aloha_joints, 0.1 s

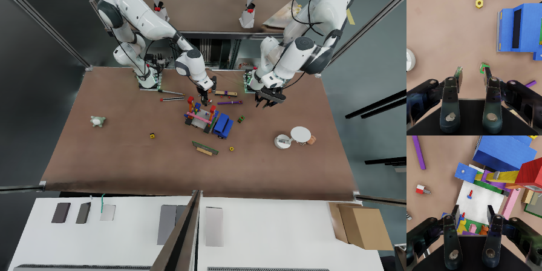R joints 57 12 2 -115 -6 142 -23, 351 36 238, 18 20 -96, 98 -7 16, 48. L joints -64 -32 39 -134 22 119 -12, 452 368 365, 19 -8 -98, -42 -91 0, 32. Camera 877 25 1053, -31 0 -95, -2 100 0
[-1.109, -0.558, 0.678, -2.336, 0.381, 2.070, -0.214, 0.38, 0.988, 0.206, 0.031, -2.000, -0.102, 2.486, -0.409, 0.56]

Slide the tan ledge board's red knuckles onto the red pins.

[-1.109, -0.558, 0.678, -2.336, 0.381, 2.070, -0.214, 0.38, 1.047, 0.211, 0.043, -1.962, -0.222, 2.440, -0.408, 0.56]
